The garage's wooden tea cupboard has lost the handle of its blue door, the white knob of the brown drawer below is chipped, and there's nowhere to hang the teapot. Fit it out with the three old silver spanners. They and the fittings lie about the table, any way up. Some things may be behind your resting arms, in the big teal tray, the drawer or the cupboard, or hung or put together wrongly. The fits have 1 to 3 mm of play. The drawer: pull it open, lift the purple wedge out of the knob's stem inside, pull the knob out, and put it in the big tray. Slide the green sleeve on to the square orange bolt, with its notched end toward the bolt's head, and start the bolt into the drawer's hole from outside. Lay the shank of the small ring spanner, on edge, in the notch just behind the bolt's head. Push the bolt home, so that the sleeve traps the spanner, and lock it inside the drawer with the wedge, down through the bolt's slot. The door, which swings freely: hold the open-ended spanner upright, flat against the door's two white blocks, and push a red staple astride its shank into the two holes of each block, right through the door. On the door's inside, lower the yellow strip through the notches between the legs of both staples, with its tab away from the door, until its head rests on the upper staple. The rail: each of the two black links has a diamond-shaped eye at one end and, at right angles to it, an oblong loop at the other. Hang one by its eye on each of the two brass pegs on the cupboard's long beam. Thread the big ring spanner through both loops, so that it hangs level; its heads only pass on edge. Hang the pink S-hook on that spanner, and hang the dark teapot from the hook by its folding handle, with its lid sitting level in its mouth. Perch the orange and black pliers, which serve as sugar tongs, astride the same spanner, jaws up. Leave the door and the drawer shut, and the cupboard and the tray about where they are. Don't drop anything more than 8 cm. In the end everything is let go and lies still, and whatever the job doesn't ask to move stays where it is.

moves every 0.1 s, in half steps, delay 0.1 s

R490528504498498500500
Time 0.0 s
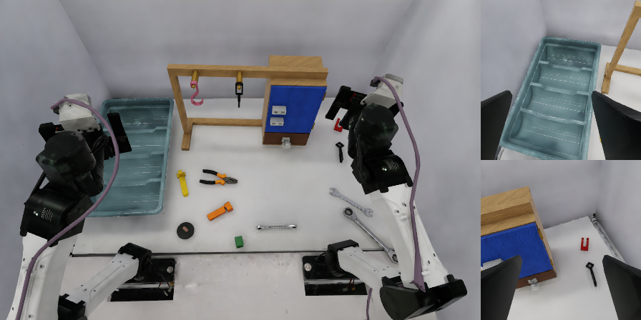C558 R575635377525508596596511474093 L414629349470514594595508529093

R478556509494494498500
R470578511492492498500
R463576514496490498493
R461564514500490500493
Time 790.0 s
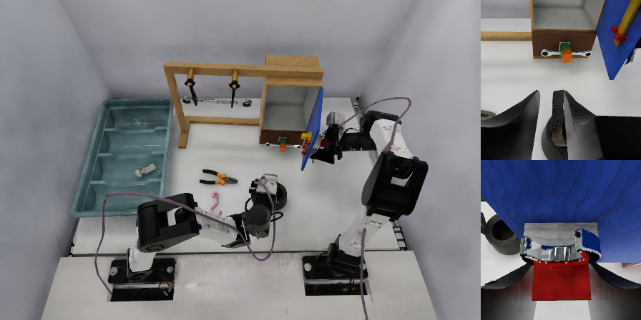C558 R559693378409537520521500598046 L522695355518497598598490482031

L494492506495504524500
L502516506495506524500
L504522506495506524500
L504516506497506520500
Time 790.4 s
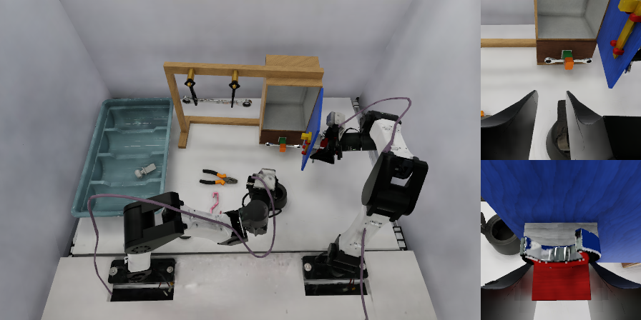C558 R559693378409537520521500598046 L520690355518497598598491482033

L504514508497504518500
L504514508497504518500
L504514508497504518500
L504512508497504518500
L504512508497504518500
L504512508497504518500
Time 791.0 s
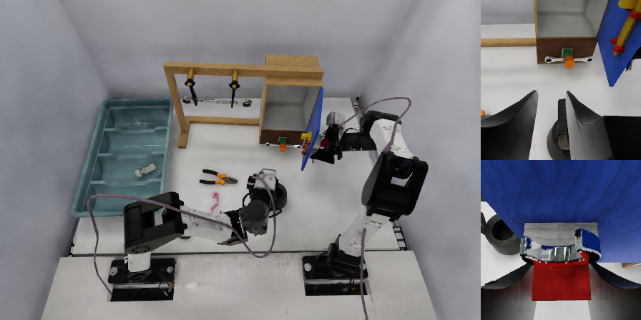C558 R559693378409537520521500598046 L520690355518498598598492481033

L504512508497504518500
L504512508497504516500
L504512508497504516500
L504510508497504516500
L504510508497504516500
L504510508497504516500
L504510508497504516500
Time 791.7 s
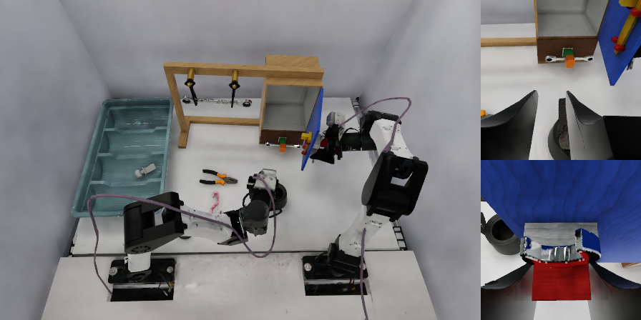C558 R559693378409537520521500598046 L520691355518498598598493482033

L504510508497504516500
L504508506499504514500
L504508504499504512500
L504508504499504512500
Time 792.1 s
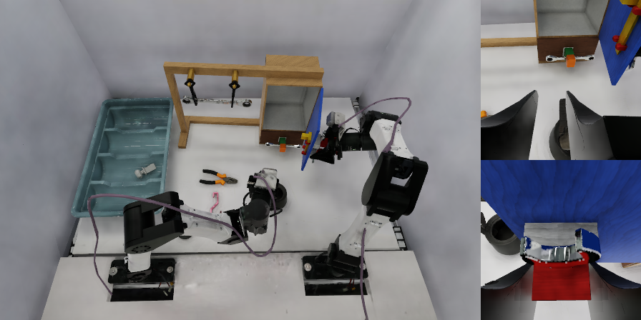C558 R559693378409537520521500598046 L520691356519499598598494481033

L504508504499504512500
L502508504499504512500
L502508504499504512500
R494500500500504502490 L488516505483502513500
R490500498498508502490 L476524507467500514500
R484500501498514502490 L462530508453500514500
R480500503498520502490 L456532508447498512500
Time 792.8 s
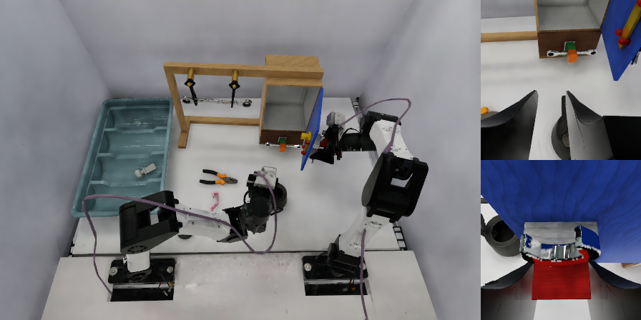C558 R558693378409536522523500597046 L519691356519505598598494481033

R476500505498524500490 L448552502441500517505
R472500507498528500490 L444574495437500523505
R468498511498530500490 L438582491433500525505
R465498514496534498490 L435574487433500523500
